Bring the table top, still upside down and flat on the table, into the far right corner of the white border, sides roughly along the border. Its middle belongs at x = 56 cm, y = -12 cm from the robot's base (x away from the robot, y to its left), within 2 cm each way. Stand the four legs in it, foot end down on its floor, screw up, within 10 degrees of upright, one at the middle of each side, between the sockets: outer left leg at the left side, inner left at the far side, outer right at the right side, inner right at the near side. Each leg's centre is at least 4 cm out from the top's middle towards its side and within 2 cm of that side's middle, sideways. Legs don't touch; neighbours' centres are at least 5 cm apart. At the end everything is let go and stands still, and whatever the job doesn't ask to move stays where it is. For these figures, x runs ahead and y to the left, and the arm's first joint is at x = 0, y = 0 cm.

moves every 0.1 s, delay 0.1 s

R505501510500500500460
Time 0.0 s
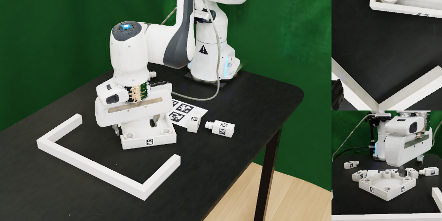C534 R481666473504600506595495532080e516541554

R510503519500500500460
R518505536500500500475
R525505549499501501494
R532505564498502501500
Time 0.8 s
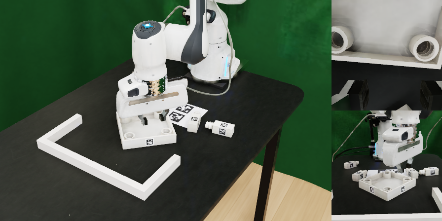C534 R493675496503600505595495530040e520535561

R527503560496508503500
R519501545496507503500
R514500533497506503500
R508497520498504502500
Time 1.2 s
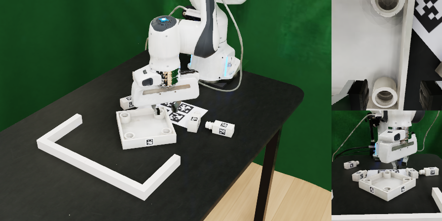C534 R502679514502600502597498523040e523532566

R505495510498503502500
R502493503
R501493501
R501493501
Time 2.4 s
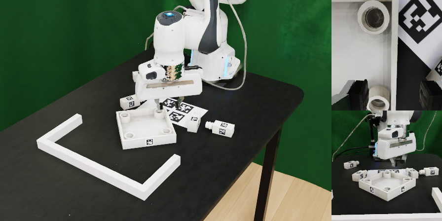C534 R503677517500600500598500521040e525531569

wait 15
R499507496
R499514493
R500525493
R501534495
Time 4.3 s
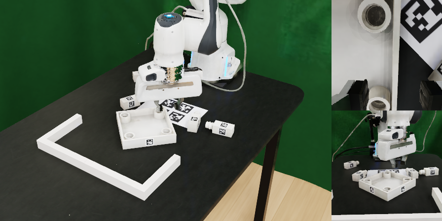C534 R503679516500600499598501521040e523532565

R501535496
R501534497
R501526500
R502519502
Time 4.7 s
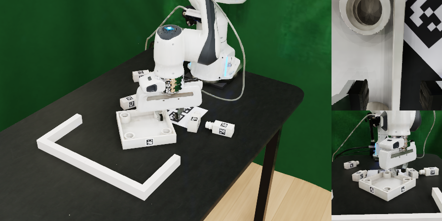C534 R503688516500600500598500521040e520537558

R502511502
R501505500
hold
hold
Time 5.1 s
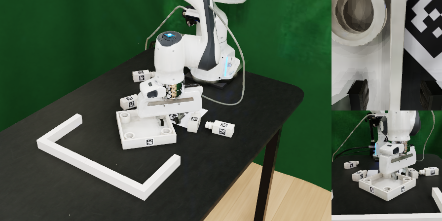C534 R504692516500600500598500521040e518540553

hold
hold
R501499500501501500460
R501499500500500500460
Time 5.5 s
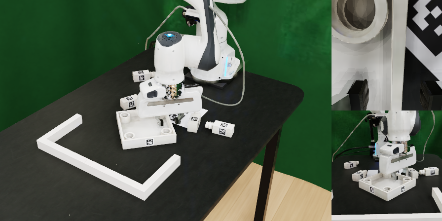C534 R504692516500600500598500521024e519540553

R500499500500500500476
R500499501500500500494
R500499501500500500494
R500499501500500500494
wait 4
R500494501
R500489501
R493484495500505500494
R487479489500510500494
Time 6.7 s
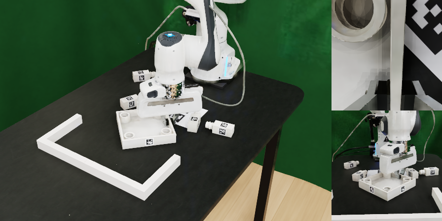C534 R503691515500600499598500520006e519540554

R473478478500519499494
R461479467500526499494
R447483457500532499494
R438488451500536498494
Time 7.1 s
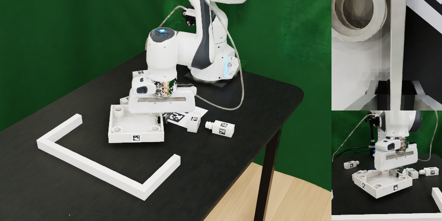C534 R493685508498600499600501498006e518539556

R435495451500536498494
R434502453501535498494
R440510460502530497494
R447515465502526497494
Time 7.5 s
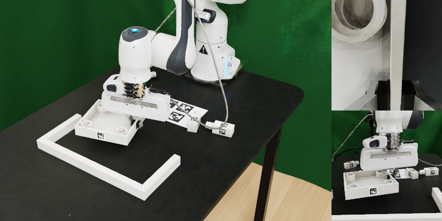C534 R474681495498600498593502463006e515542554

R458518472502520497494
R466520477501516497494
R477522483501511497494
R485523488501507497494
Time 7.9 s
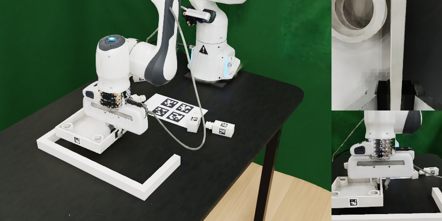C534 R463685489497600499585502448006e511548549

R491521492501504497494
R494518495501503497494
R495513496500502497494
R495510497500502497494
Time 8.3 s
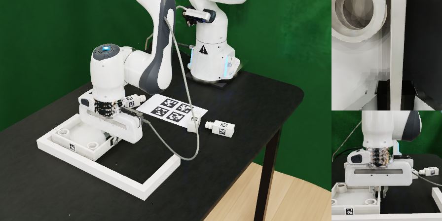C534 R461689487498600500584502446006e509551546

R496507497500502497494
R498505497500501497494
R499504497500501497494
R500504498500501497494
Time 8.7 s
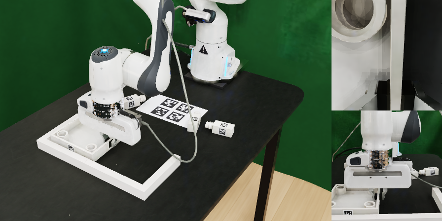C534 R460690487498600500584502446006e508553545

R500504498500501497494
R500504498
R500503498
R500502499
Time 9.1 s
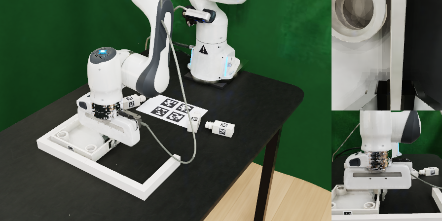C534 R460691487500600501583501444006e507553545

hold
hold
hold
hold
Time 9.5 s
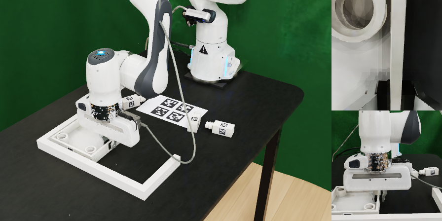C534 R460691487500600500583500445006e507554545

hold
R500499501500500500534
R500499501500500500534
R500499501500500500524
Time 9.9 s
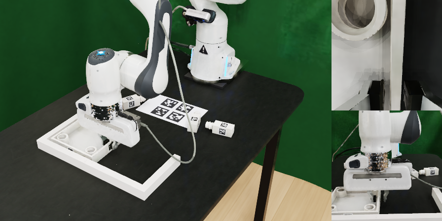C534 R460691487500600500583500445034e507554545

R501499501500500500505
hold
hold
hold
R501495501500500500520
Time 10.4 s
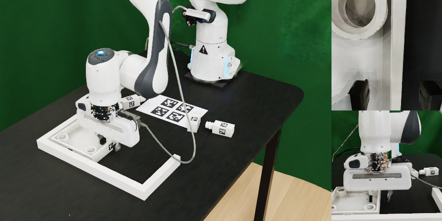C534 R460691487500600500584500445039e507553545

R501490501500500500520
R501482501500500500510
R501475502
R504474515
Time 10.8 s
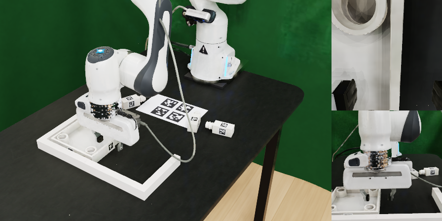C534 R459688486501600500584499445059e507552546

R507475529500501500500
R511478549501503500500
R514480563501505500500
R517482576501508501500
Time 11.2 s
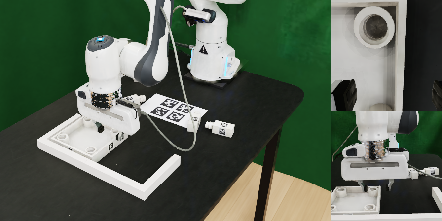C534 R461683494502600501582499443059e510546552

R520483584501511501500
R523485590500514501500
R525487592500517502500
R525489589500519502500
